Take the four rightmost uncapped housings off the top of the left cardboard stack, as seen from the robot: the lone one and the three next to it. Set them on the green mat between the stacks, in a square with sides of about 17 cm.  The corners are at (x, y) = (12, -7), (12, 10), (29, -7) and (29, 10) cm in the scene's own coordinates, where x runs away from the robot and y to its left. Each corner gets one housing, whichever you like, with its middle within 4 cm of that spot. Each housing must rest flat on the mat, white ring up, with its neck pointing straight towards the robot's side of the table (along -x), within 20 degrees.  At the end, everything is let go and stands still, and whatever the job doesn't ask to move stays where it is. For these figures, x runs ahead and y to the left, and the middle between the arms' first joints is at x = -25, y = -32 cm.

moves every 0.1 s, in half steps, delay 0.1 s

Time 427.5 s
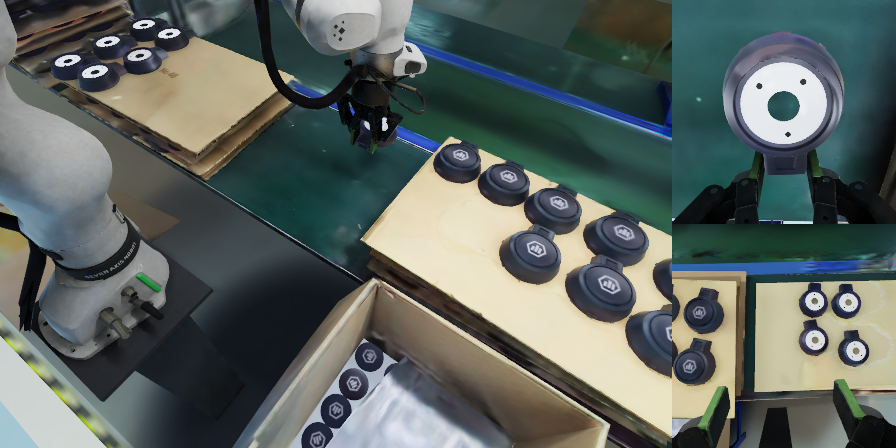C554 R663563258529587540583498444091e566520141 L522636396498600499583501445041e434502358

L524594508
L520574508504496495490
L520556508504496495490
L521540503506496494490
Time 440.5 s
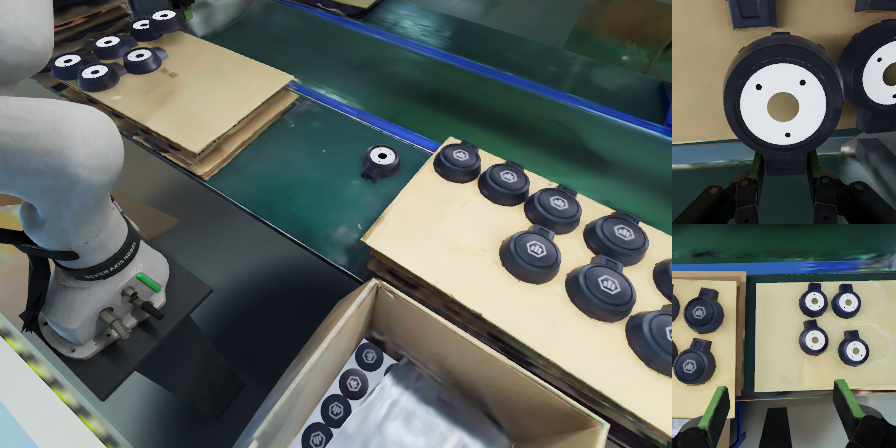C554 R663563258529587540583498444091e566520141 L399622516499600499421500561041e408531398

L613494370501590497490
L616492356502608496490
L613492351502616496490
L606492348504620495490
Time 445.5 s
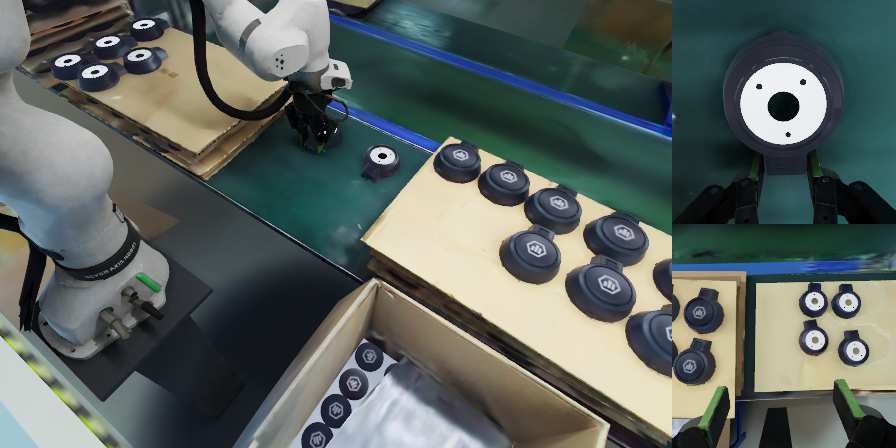C554 R663563258529587540583498444091e566520141 L491656421500600500582499443045e431507369

L499492498500500500515
L497466499500500500506
L499442498
L499390498498496501500
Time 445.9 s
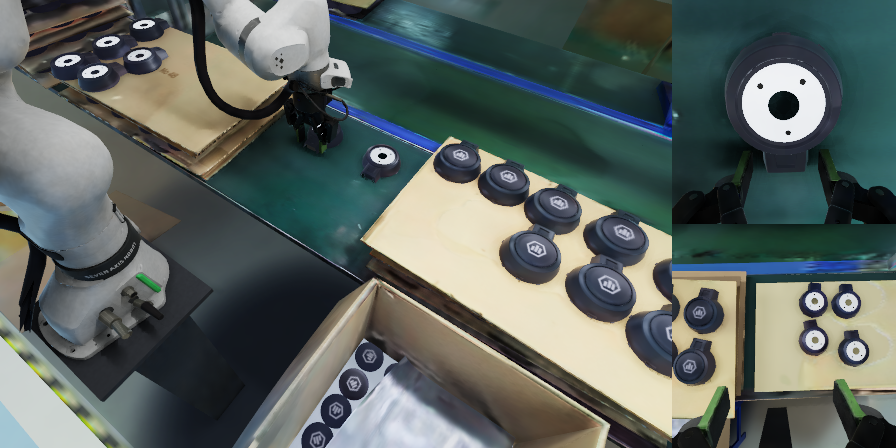C554 R663563258529587540583498444091e566520141 L491655422501600501582500443063e431506367

L496348493497492502500
L472326504497464502500
L449322517496438501500
L414362537497412499500
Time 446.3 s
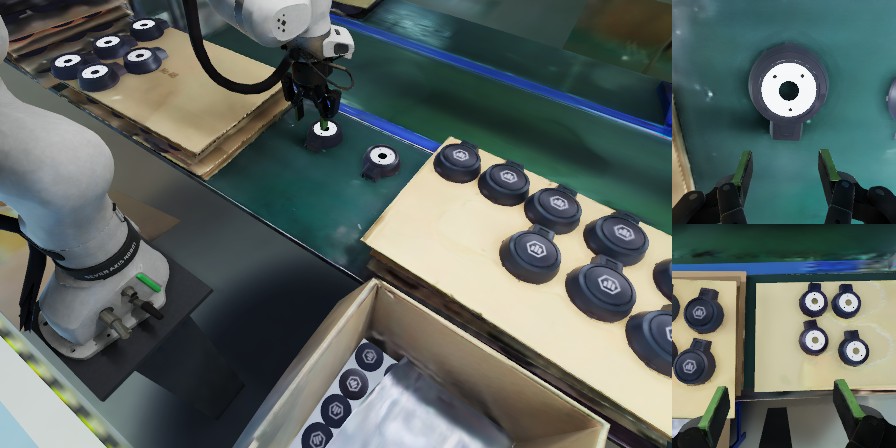C554 R663563258529587540583498444091e566520141 L491636423500600502588501453063e426499356

L390406551494396499500
L374456559494388499500
L369488563493384497500
L372502563493382497500
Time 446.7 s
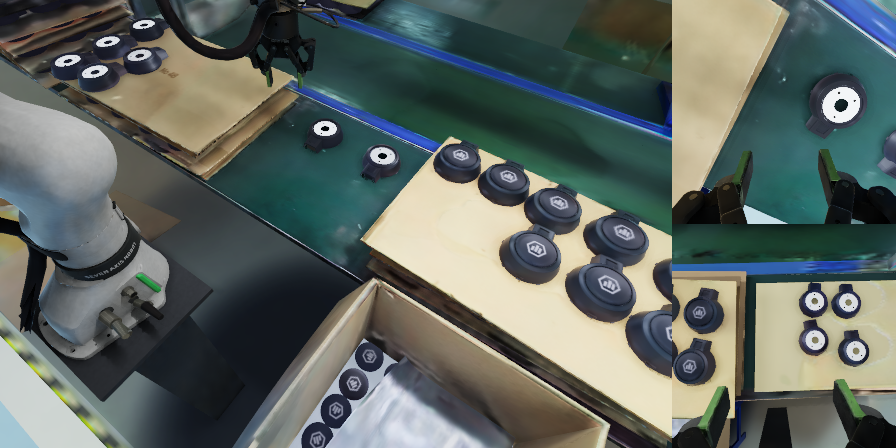C554 R663563258529587540583498444091e566520141 L474620433499600504600500504063e419495346

L377506564492382496500
L381504567492382496500
L385504569494384494500
L387504575494384494500
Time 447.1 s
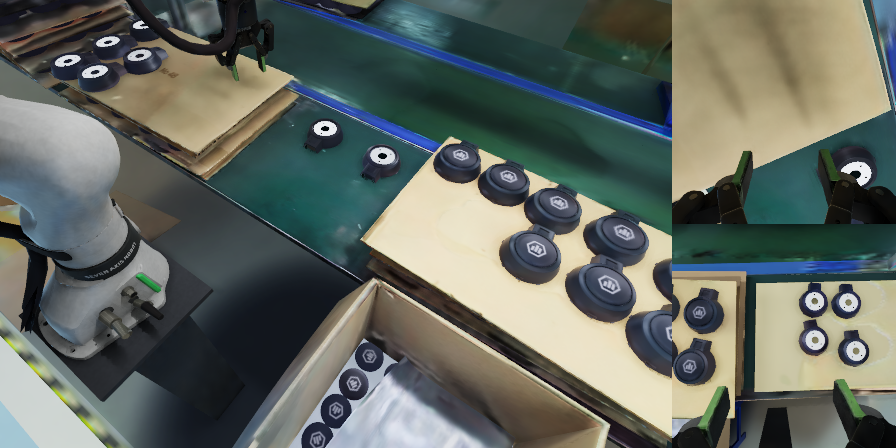C554 R663563258529587540583498444091e566520141 L453621444499600503579499561063e415495347

L389504583494382494500
L390504587494382494500
L389506590494382494500
L389508590492384496500
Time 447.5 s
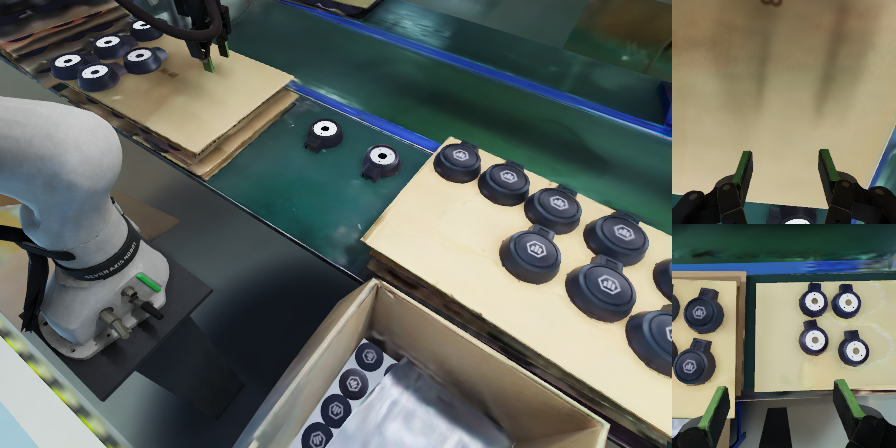C554 R663563258529587540583498444091e566520141 L432620455498600504529497596063e412496351

L389508593492384496500
L387510594494384494500
L386510597494382494500
L383512599494384494500
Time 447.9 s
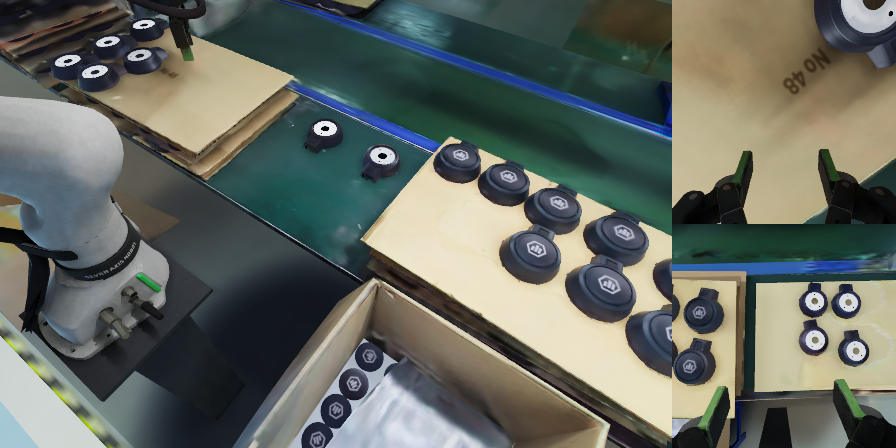C554 R663563258529587540583498444091e566520141 L412620466498600503469496595063e409498359

L380512601493386493500
L390512594494414494500
L403514588494440494500
L430514572494466494500
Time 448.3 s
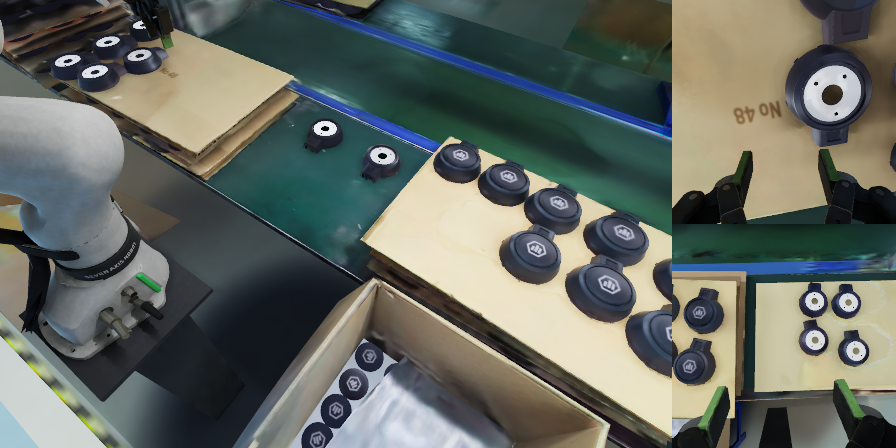C554 R663563258529587540583498444091e566520141 L393620478497600503425496566063e406503368

L452514558494482494500
L477512542494492494500
L494510528494496494500
L505508518494498494500
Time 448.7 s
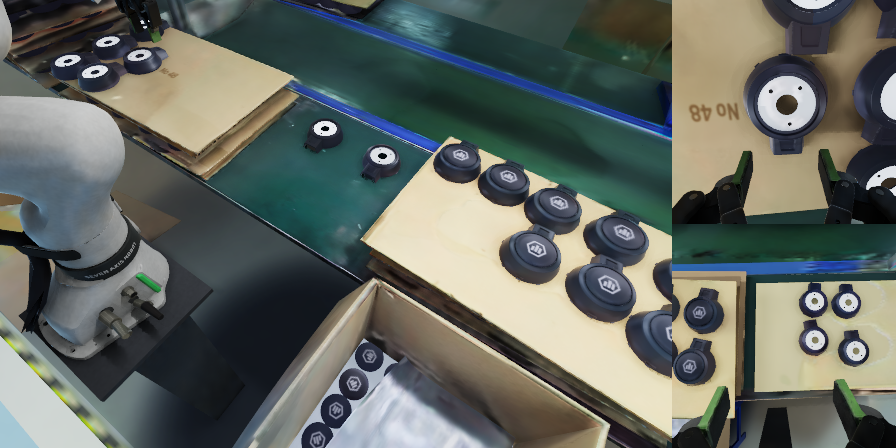C554 R663563258529587540583498444091e566520141 L384621485497600503418496557063e405507375

L506508513494500494500
L507508510494500494500
L507508510494500494500
L505508511496500493500
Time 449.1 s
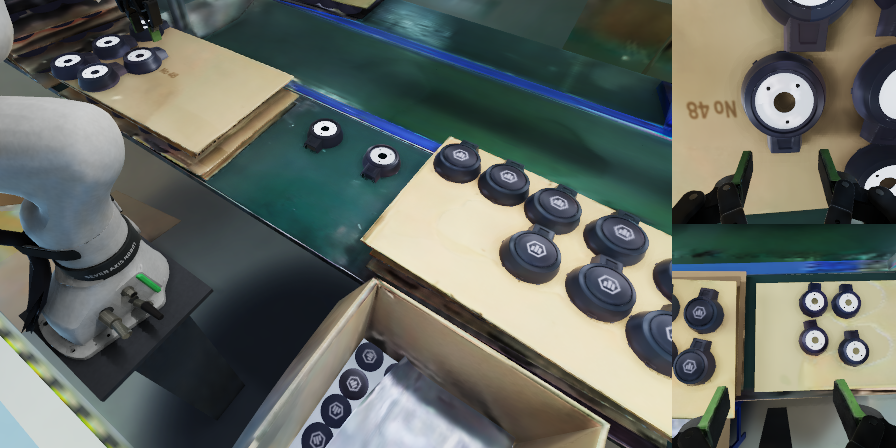C554 R663563258529587540583498444091e566520141 L384621485497600501418497557063e404508376

L504506509
L502504506e506506508
Le507502503
hold
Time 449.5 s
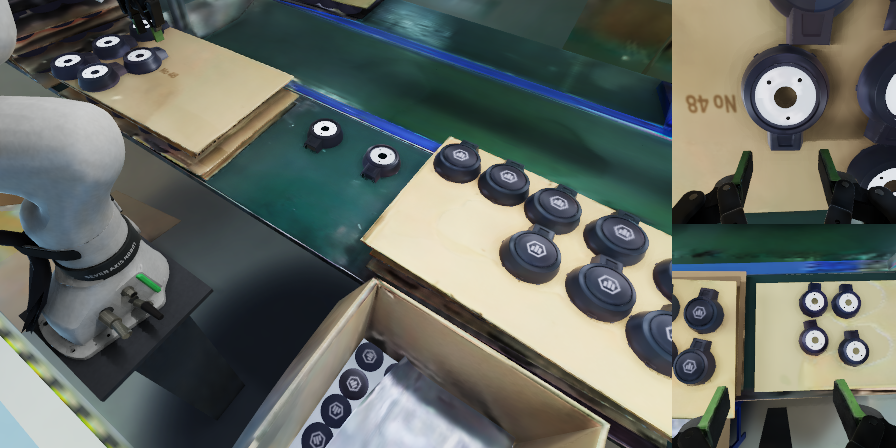C554 R663563258529587540583498444091e566520141 L385622487500600500417500556063e404509378

L499496496
L502496496
L502498496
L502498496
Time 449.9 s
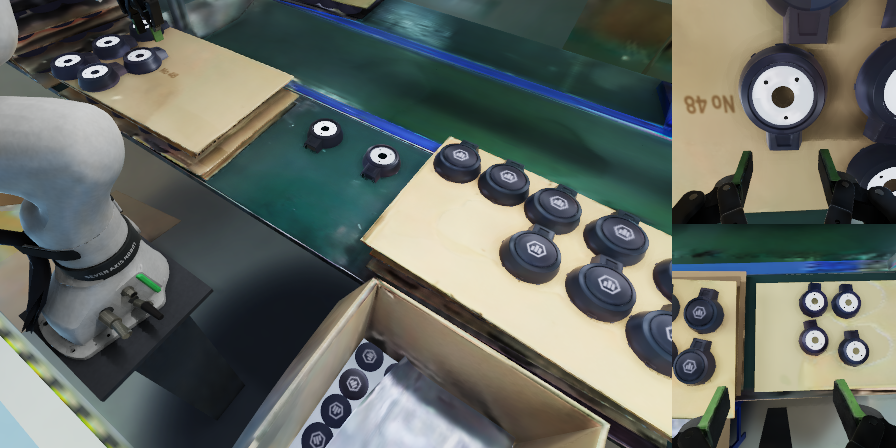C554 R663563258529587540583498444091e566520141 L384622487500600500418500557063e405509379

L499498496
L499500496
L499500496
L499500496
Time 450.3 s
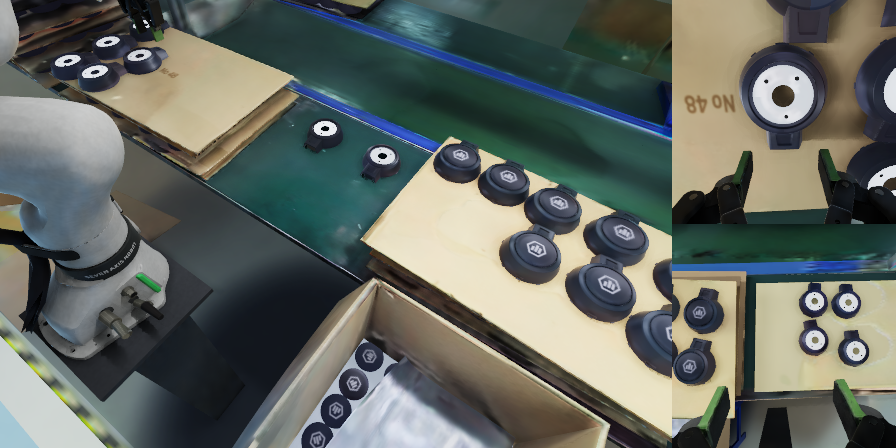C554 R663563258529587540583498444091e566520141 L384622487500600500418500557063e405510379

L501500494
L501500494
L504518499
L508536504500502500500
L507550507
L506562513
L503560515
L501552516
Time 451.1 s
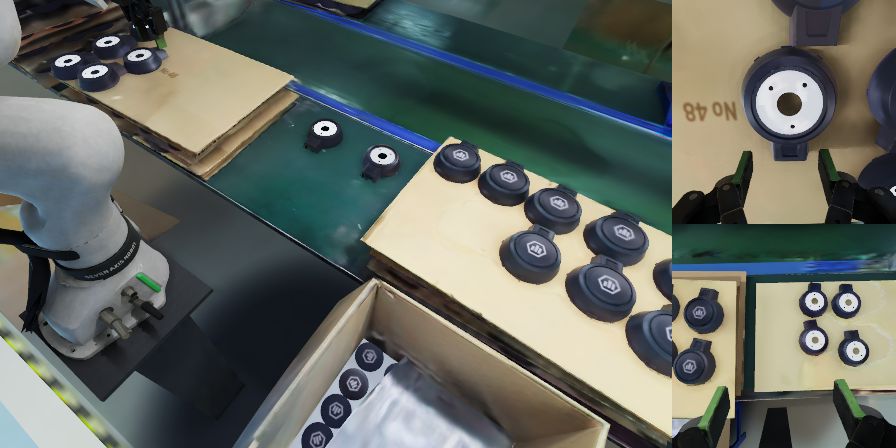C554 R663563258529587540583498444091e566520141 L385627486500600498418502557063e405511380

L501540516
L503528515506502501500
L503518515506502501500
L503514515506500501500
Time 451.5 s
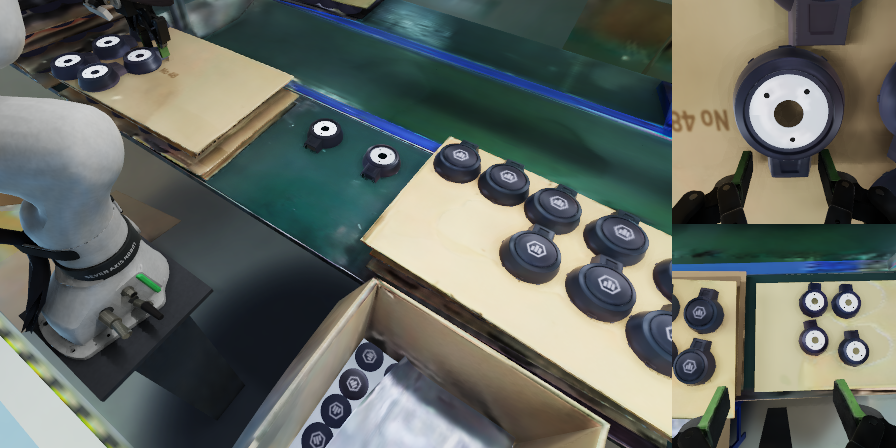C554 R663563258529587540583498444091e566520141 L385632486500600497418502558063e406513383

L503510515506500501500
L503510515506500501500
L503510515506500501500
L503510515506500501500
L501510512
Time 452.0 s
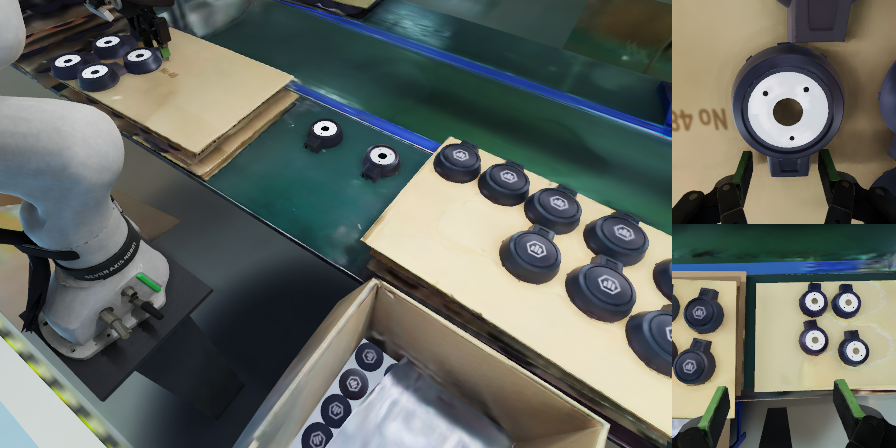C554 R663563258529587540583498444091e566520141 L385633487500600498418501558063e406513383

L500508507
L498504504
hold
hold
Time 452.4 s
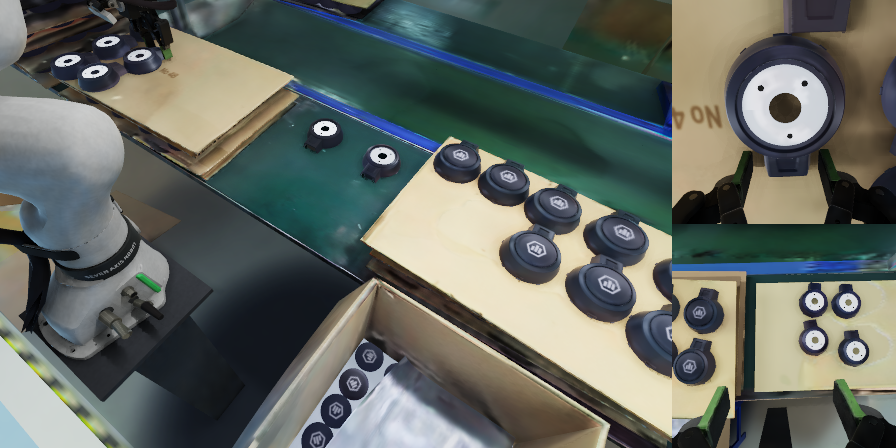C554 R663563258529587540583498444091e566520141 L386634488499600499419500558063e406514384

hold
hold
hold
hold
hold
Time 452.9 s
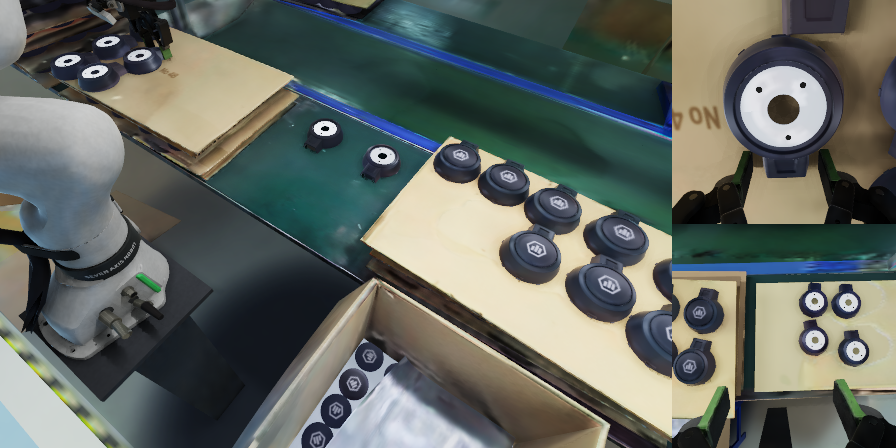C554 R663563258529587540583498444091e566520141 L385634488500600500419500558063e405514384

hold
L500496500500500500460
L500496500500500500460
L500494500500500500460
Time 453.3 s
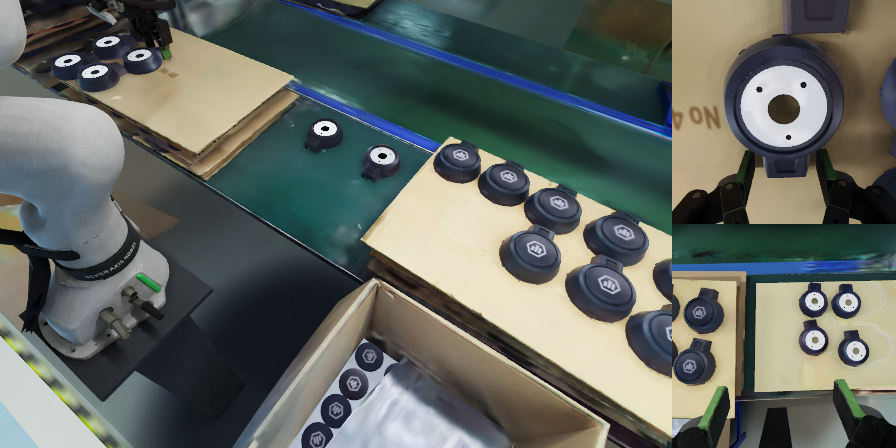C554 R663563258529587540583498444091e566520141 L385634488500600500419500558055e405514384

L500494500500500500460
L500494500500500500460
L502494499500500500460
L501478497500500500460
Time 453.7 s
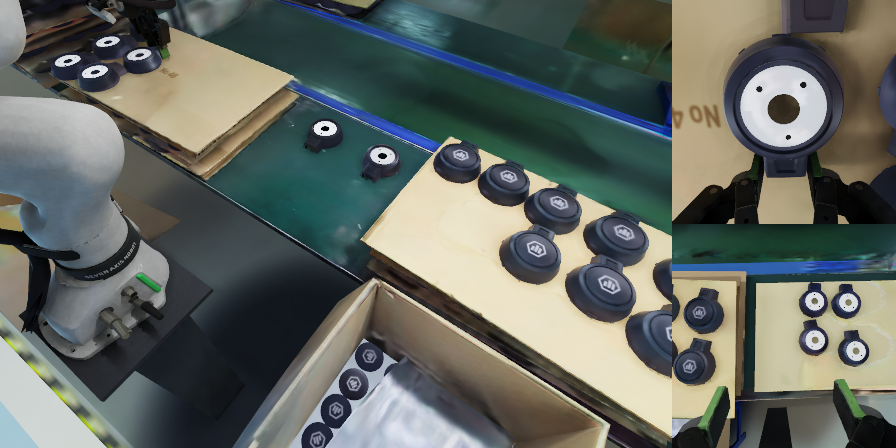C554 R663563258529587540583498444091e566520141 L385634488500600500419500558042e405513383

L501462497
L499442496
L500430493
L499436491
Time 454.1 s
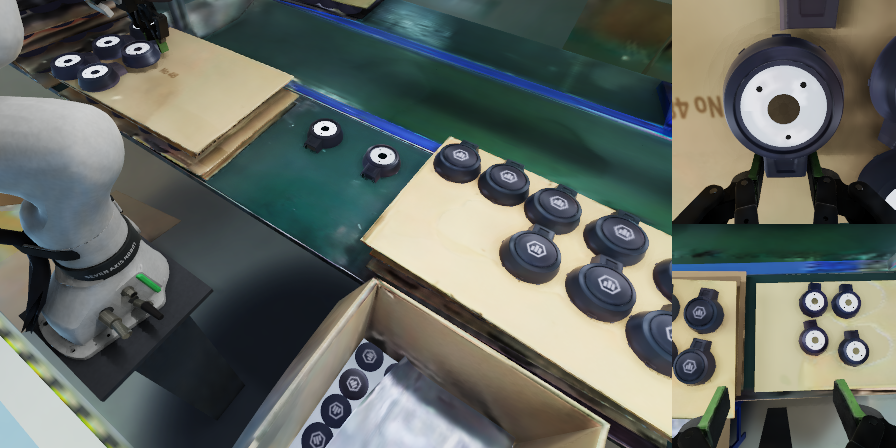C554 R663563258529587540583498444091e566520141 L386630489500600502419499558042e405512382

L496448491
L495470489
L495488489494500502490
L494498492494500502490
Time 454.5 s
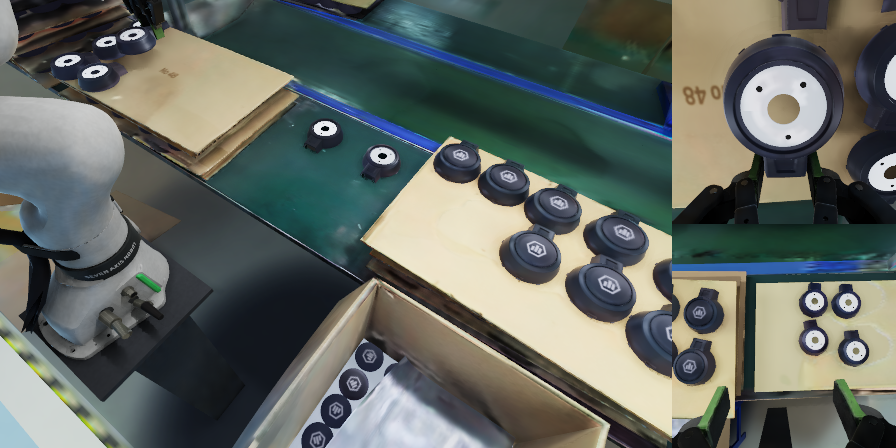C554 R663563258529587540583498444091e566520141 L386621489501600502419499558042e405509378

L494502492494500502490
L496502493
L496502493
L495500496
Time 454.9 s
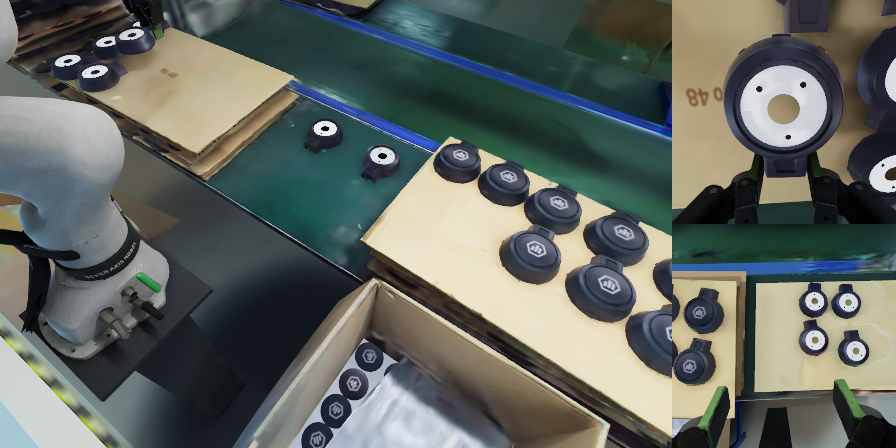C554 R663563258529587540583498444091e566520141 L386621488501600501419500558042e405509378

L494500499
L497502502
L499504503
L499504503
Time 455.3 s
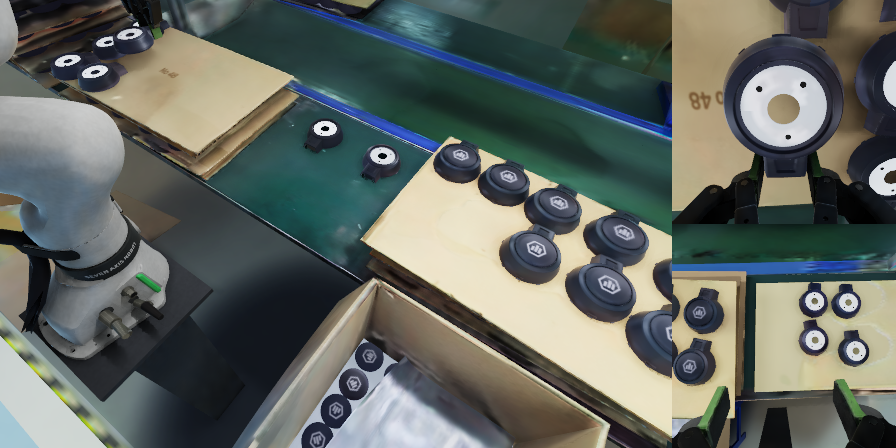C554 R663563258529587540583498444091e566520141 L385620488500600500419500558042e405509378

L501504502
L501504502
hold
hold
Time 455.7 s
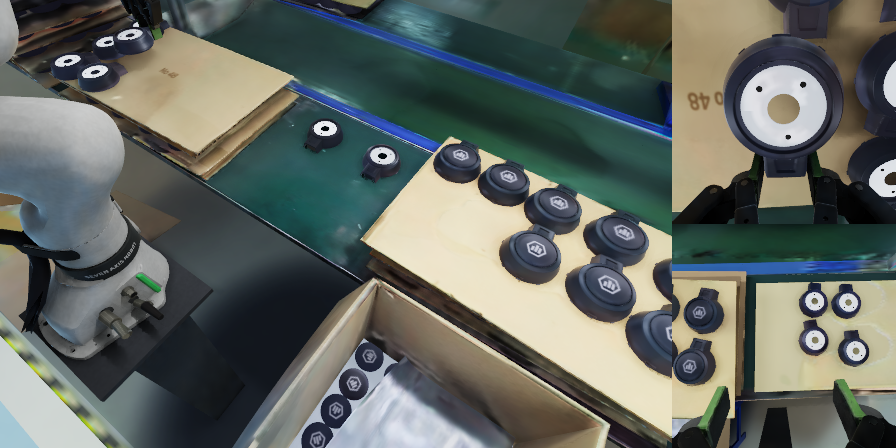C554 R663563258529587540583498444091e566520141 L385621488500600499419500558042e405509379

hold
hold
hold
hold
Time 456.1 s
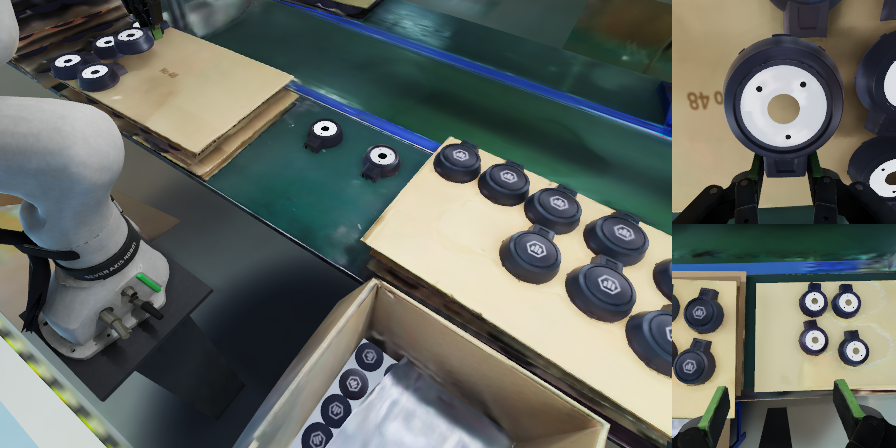C554 R663563258529587540583498444091e566520141 L385621488500600499419500558042e405509379

hold
L517500482
L533500464500504500490
L569500426501524502490
L596498388503544501490
L619494361503572498490
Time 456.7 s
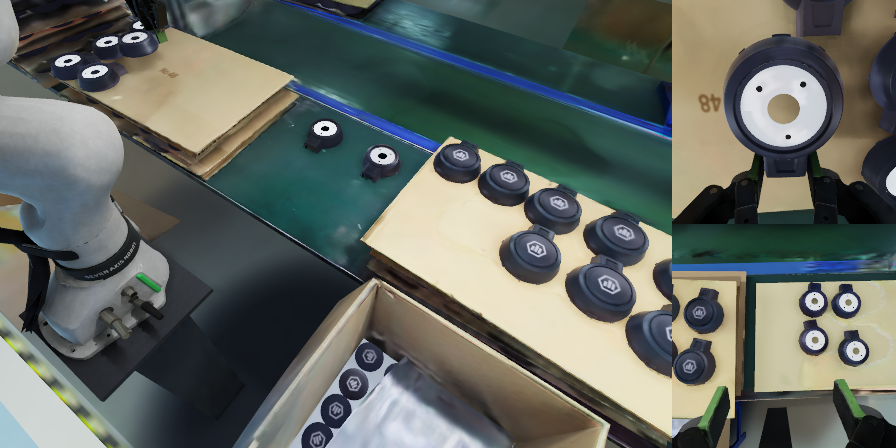C554 R663563258529587540583498444091e566520141 L390622484499600498422500562042e407508376

L629490343505594497490
L626490335505608497490
L623490330507616496490
L621492331507618496490
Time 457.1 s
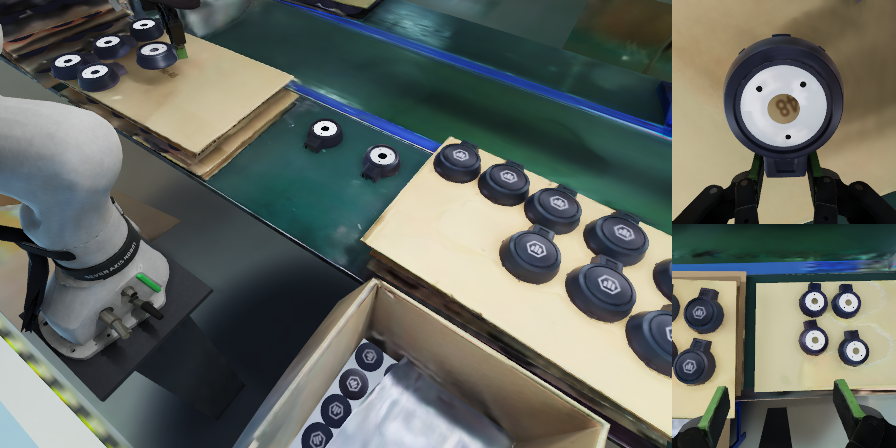C554 R663563258529587540583498444091e566520141 L410623466498600497456502590042e410500363

L618492334507618496490
L617494336507618496490
L617494339507618496490
L614494343508620494490
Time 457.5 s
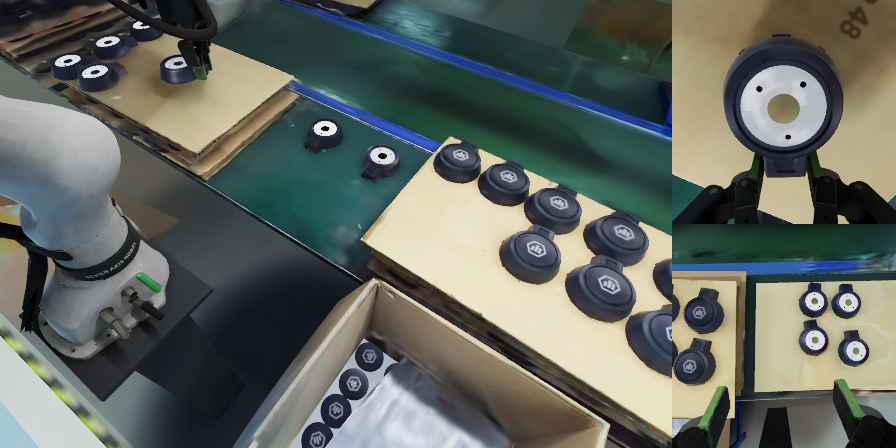C554 R663563258529587540583498444091e566520141 L430623444498600496513504599042e411495347

L614496346508620494490
L612496347508618494490
L613496349507618493490
L614498350507616493490
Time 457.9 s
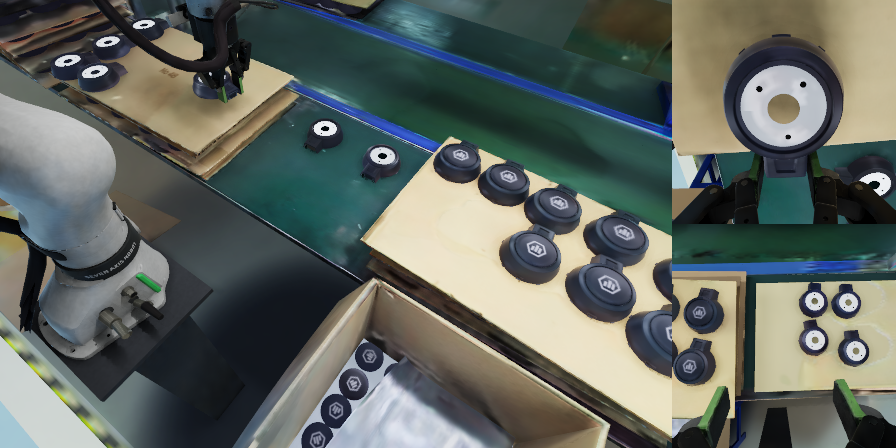C554 R663563258529587540583498444091e566520141 L449623423497600497567504574042e410492334

L615502352504616492490
L614508353504616492490
L615514355503616491490
L614520357502616492490
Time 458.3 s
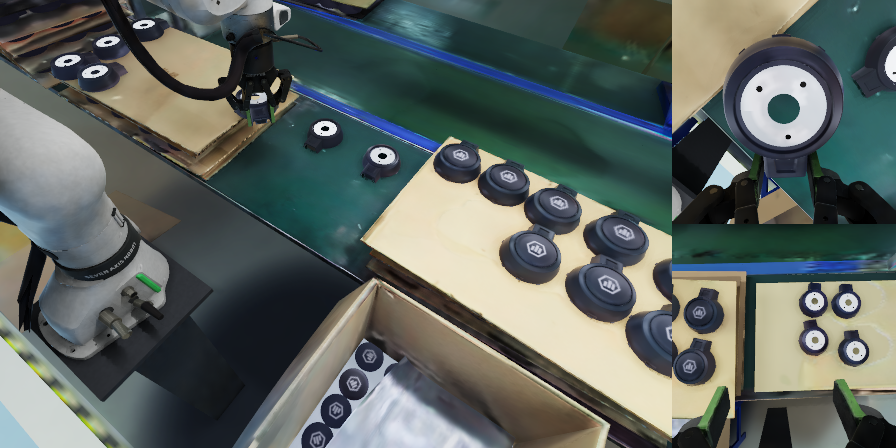C554 R663563258529587540583498444091e566520141 L469623401496600499597504525042e408492325

L614526360502616492490
L613536363500608493490
L613548366498600494490
L601572381498574494490
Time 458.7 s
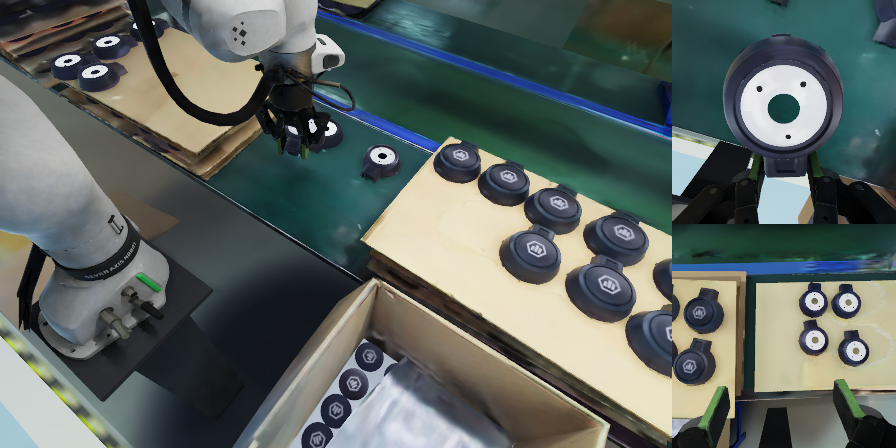C554 R663563258529587540583498444091e566520141 L487626380497600501595503468042e409492324

L594592395497550495490
L569604430495528496490
L547610459496514498490
L529602486498506497490
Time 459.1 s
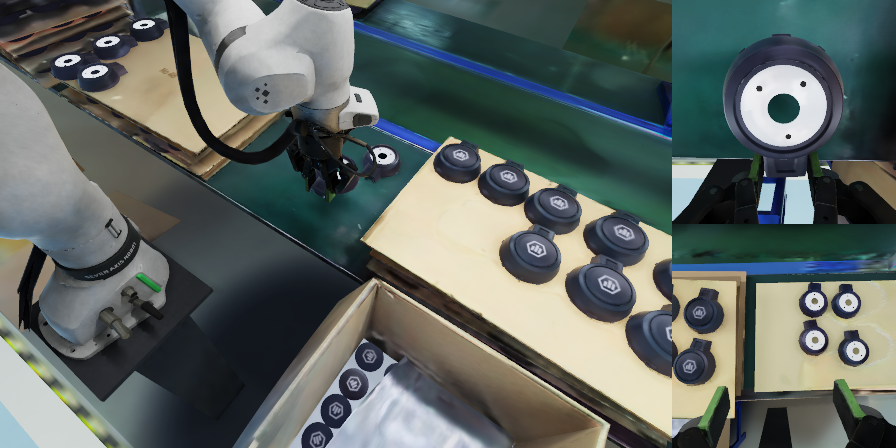C554 R663563258529587540583498444091e566520141 L499637364499600501583502445042e419493330

L518590495
L513572498
L509556503
L509542506
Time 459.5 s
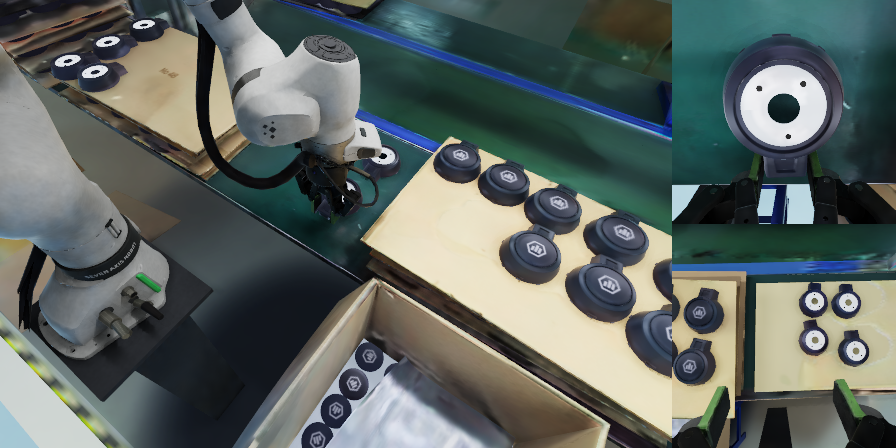C554 R663563258529587540583498444091e566520141 L501650362498600500582502443042e431496339

L509532506
L508526504
L507520503
L506516501
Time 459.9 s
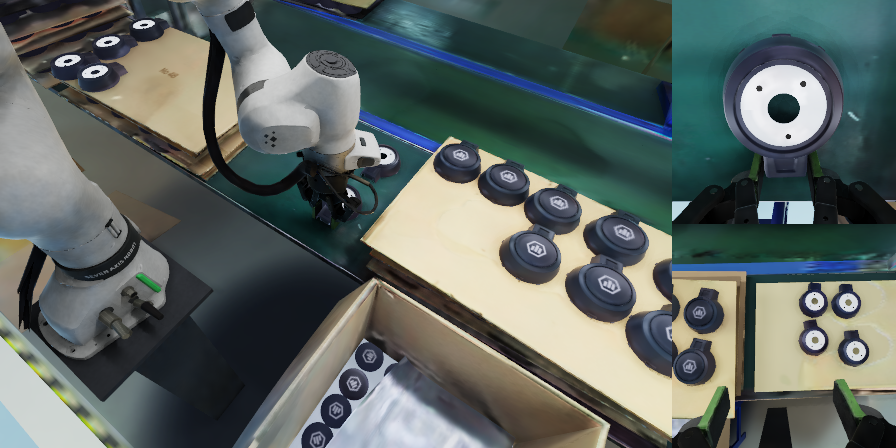C554 R663563258529587540583498444091e566520141 L501655363498600500582502443042e436499343

L506514501
L506510498
L506506498
L506506498
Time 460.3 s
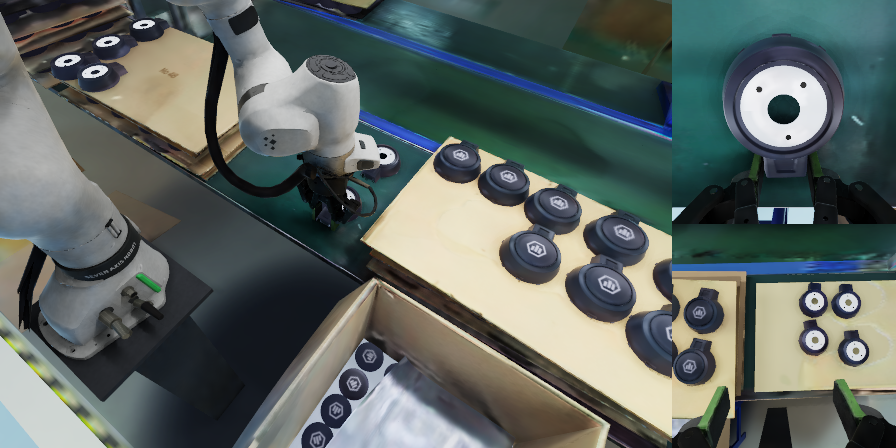C554 R663563258529587540583498444091e566520141 L501657363498600500582502443042e437499344

L506506498
L506504498
L506504498
L503504498
hold
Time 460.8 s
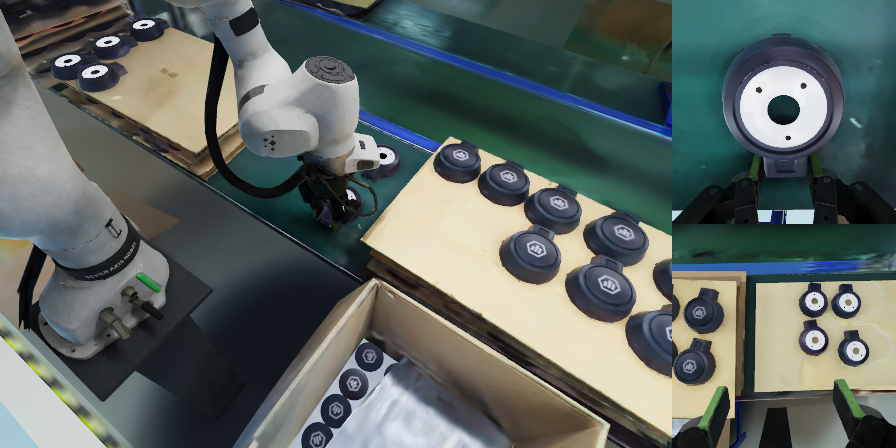C554 R663563258529587540583498444091e566520141 L501657363499600500582501443042e437500345

hold
hold
hold
hold
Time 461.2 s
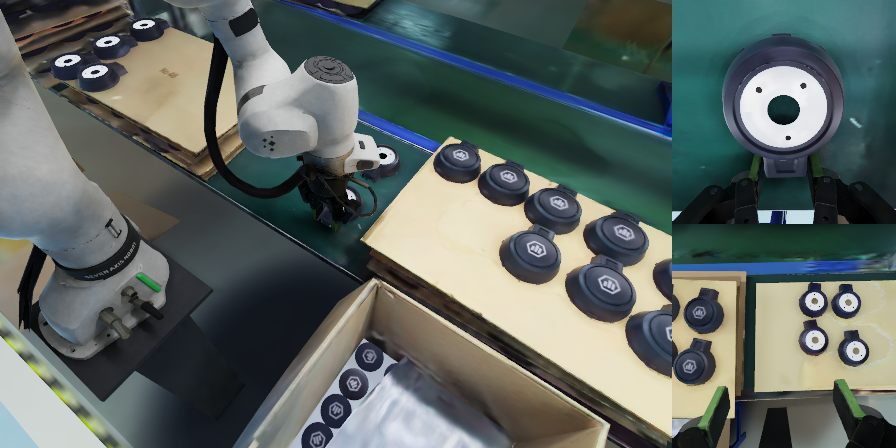C554 R663563258529587540583498444091e566520141 L501657363500600501582501443042e438500345

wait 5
L502500499500500500522
L502500499500500500522
L502498499500500500522
L499496498500500500515
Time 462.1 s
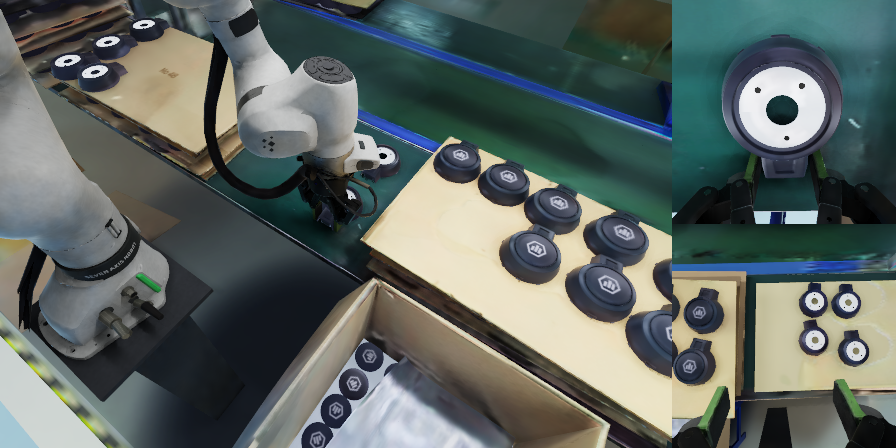C554 R663563258529587540583498444091e566520141 L502657363500600501582500443053e438500345

L499468498498500501505
L497442499
L480396513499498503500
L454356528501498504500
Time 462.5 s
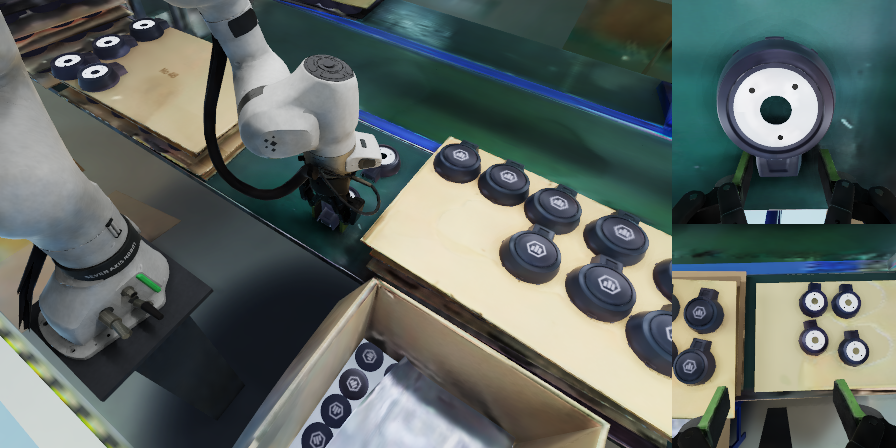C554 R663563258529587540583498444091e566520141 L503655362501600500583499445063e435499343

L410348560502478503500
L372356578502458503500
L338382588501432502500
L323402591499414503500
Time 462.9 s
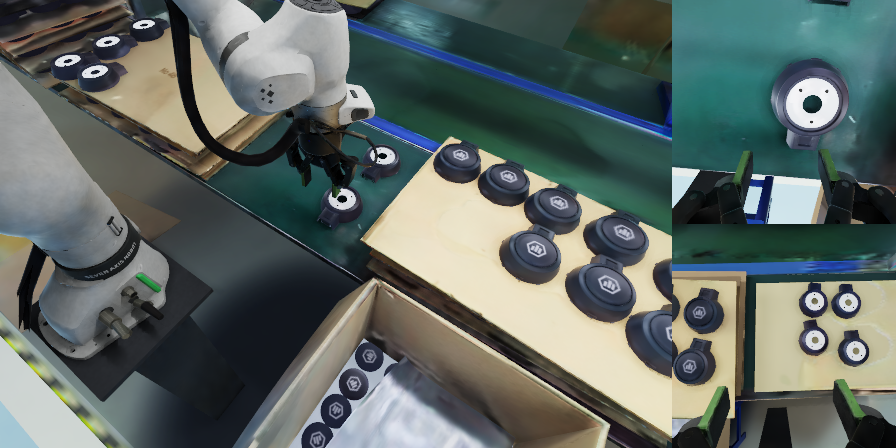C554 R663563258529587540583498444091e566520141 L496637373501600500591499459063e420493332

L320422587498400501500
L325432584498392501500
L330446581498390501500
L333456581497390499500
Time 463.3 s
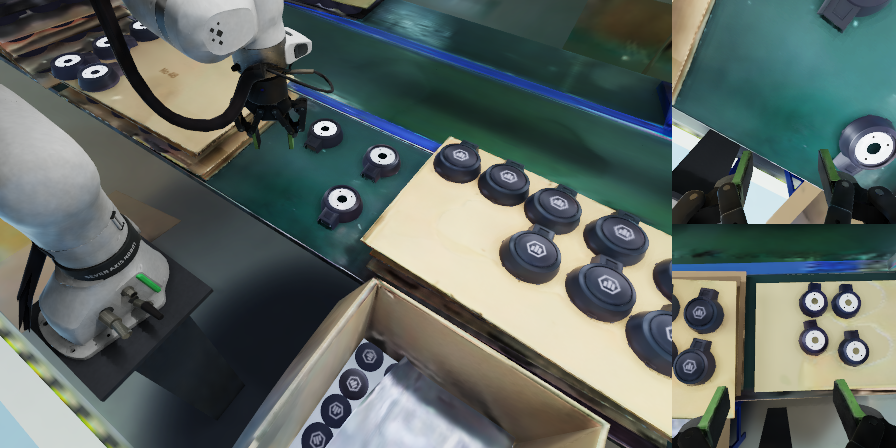C554 R663563258529587540583498444091e566520141 L474627389500600501600500501063e406492321

L336470582497390499500
L335482585497390502500
L337490584495390503500
L342494588495390503500
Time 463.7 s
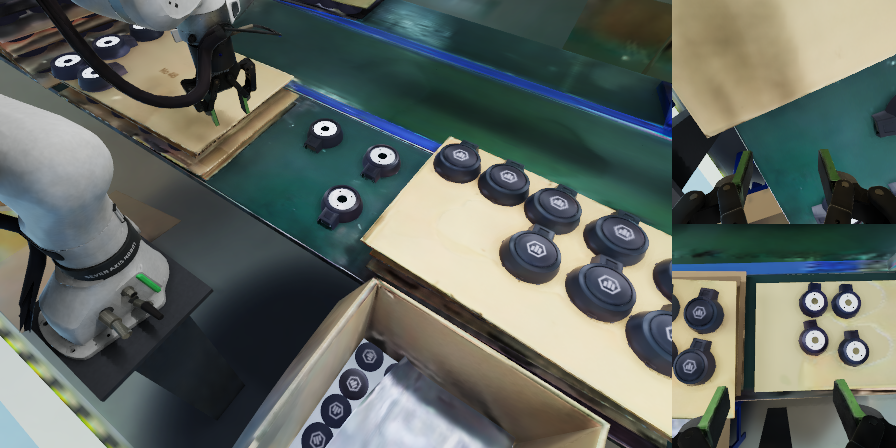C554 R663563258529587540583498444091e566520141 L447622407501600502578497563063e404493315

L346494594494390502500
L351496601494390502500
L353500607493390500500
L355504610493390500500
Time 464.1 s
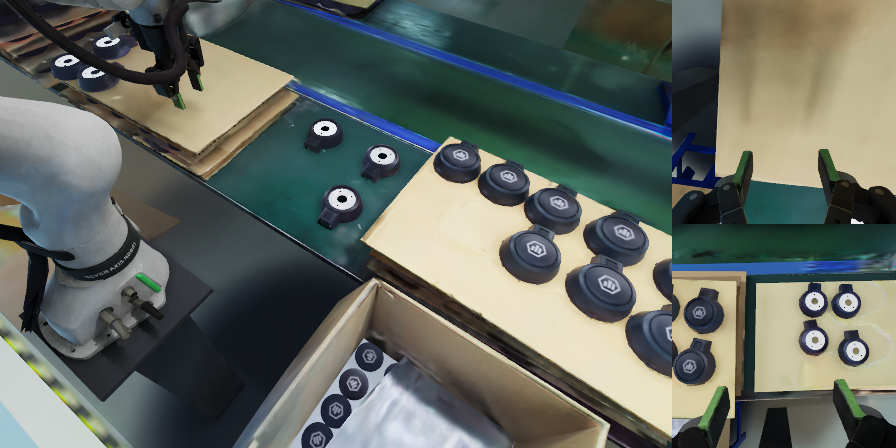C554 R663563258529587540583498444091e566520141 L423621422500600503530497595063e407493321

L355506615493390500500
L356506616494390499500
L355506618494390499500
L355506618494390499500
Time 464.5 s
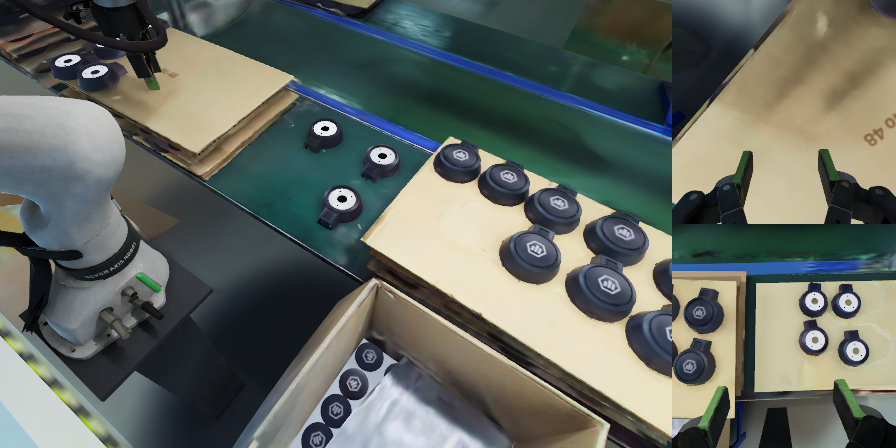C554 R663563258529587540583498444091e566520141 L400622439500600503472497596063e406493337

L356504616494398499500
L358504615492406498500
L379502599491432497500
L399500586491456497500
